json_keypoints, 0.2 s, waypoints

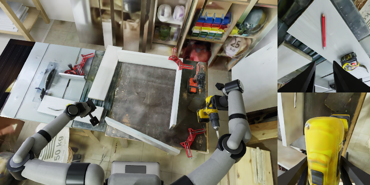R 413 -422 232, 0 28 -96, 0 -96 -28, 49. L 416 306 120, 23 17 -96, -62 79 -1, 28. Camera 43 -3 1172, 43 0 -90, 2 -100 2
{"right": {"points": [413.1, -456.2, 346.7, 413.3, -389.0, 241.4, 413.6, -455.6, 221.8]}, "left": {"points": [388.2, 285.4, 235.3, 400.8, 324.8, 120.1, 430.7, 286.8, 120.5]}}

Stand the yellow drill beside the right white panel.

{"right": {"points": [409.1, -434.8, 406.4, 405.8, -386.2, 296.0, 410.7, -410.7, 288.1]}, "left": {"points": [388.1, 285.4, 235.3, 400.8, 324.9, 120.1, 430.9, 286.7, 120.6]}}
